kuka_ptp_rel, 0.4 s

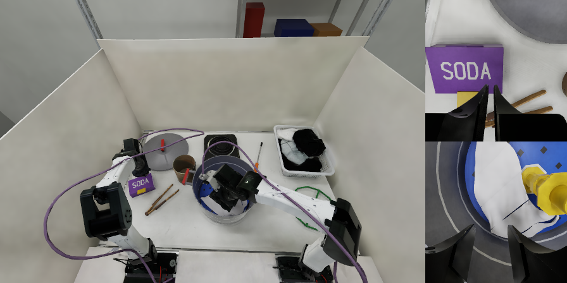R joints 55 96 79 -47 -2 -5, 210 5 148, 21 39 -90, 87 -49 0, 42. L joints 15 98 72 -36 -4 -8, 367 415 105, 41 19 -89, 42 -91 0, 5. Camera -75 35 873, 65 4 -76, 3 -100 -2

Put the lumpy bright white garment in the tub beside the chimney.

R: PTP_REL {A1 0.04, A2 -0.19, A3 0.50, A4 -0.58, A5 0.01, A6 0.04}
R: GRIP(42.5)
L: GRIP(5.3)
